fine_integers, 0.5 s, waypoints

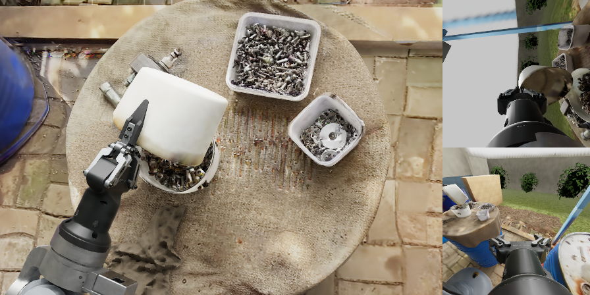R 309 -457 214, 76 31 -57, 39 -92 2, 102. L 488 215 278, 90 -42 12, 11 -5 -99, 3. Camera 299 4 881, 22 17 -96, 3 -98 -17
30881,-45676,21407,-25849,-5430,-13635,10180,48845,21473,27766,-8947,14173,-15944,347

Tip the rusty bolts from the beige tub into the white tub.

30881,-45676,21407,-25849,-5430,-13635,10180,46400,16056,27795,-10607,17518,-13962,0
